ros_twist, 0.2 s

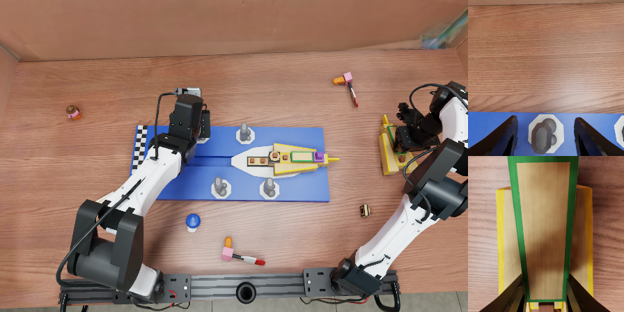R 359 -480 58, -5 3 -100, 6 -100 -4, 31. L 449 127 146, 73 -5 -68, -5 -100 1, 48. Camera 32 32 909, 36 -1 -93, -4 -100 0

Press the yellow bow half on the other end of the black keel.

right_twist: {linear: {x: -0.072, y: 0.082, z: 0.150}, angular: {x: -0.01, y: -0.03, z: 0.27}}
right_gripper: {position: 0.017}
left_twist: {linear: {x: 0.000, y: 0.000, z: 0.000}, angular: {x: 0.00, y: 0.00, z: 0.00}}
left_gripper: {position: 0.048}
